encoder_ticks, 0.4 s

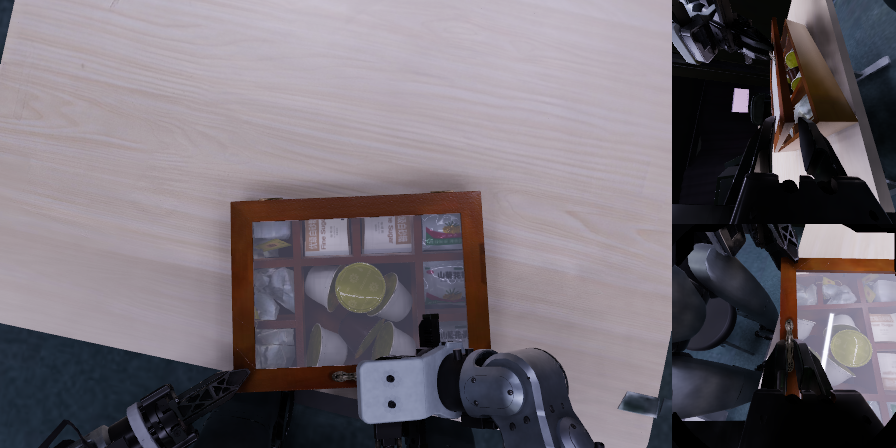R joints -32 -29 46 3 -8 14 66, 149 -8 92, -28 61 -74, 95 28 -13, 7. L joints 14 34 -18 26 93 -28 55, 114 116 74, 69 -69 -23, -23 9 -97, 24. Camera 279 60 738, 1 0 -100, 25 -97 0
1682,1719,2570,2077,1955,2205,2802,7,2206,2439,1838,2346,3112,1731,2677,24

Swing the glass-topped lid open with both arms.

1681,1718,2571,2076,1958,2202,2804,0,2200,2444,1827,2342,3100,1733,2674,3
